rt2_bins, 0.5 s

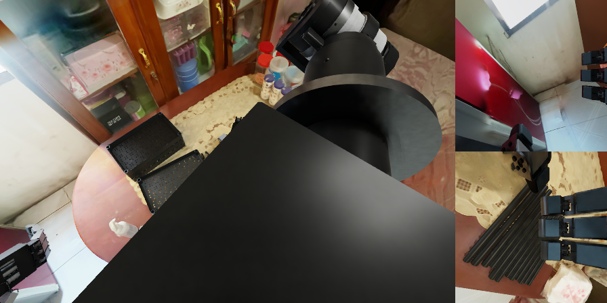R 316 -507 97, -3 -9 -100, 25 96 -10, 11, tips -111 -71 126, -89 -86 119, -65 -103 119, -43 -122 111. L 613 420 181, 78 54 -32, 52 -84 -14, 114, tips -112 42 144, -162 175 129, -136 197 129, -109 215 122. Base. Head -52 62. Camera 19 -49 1012, 29 -37 -88, -79 -62 0

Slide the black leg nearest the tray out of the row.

0 132 119 111 111 132 130 221 128 128 128 125 124 131 126 125 131 126 125 131 128 128 128 128 128 128 0 128 128 128 128 128 128 128 128 128 128 128 128 128 128 128 128 128
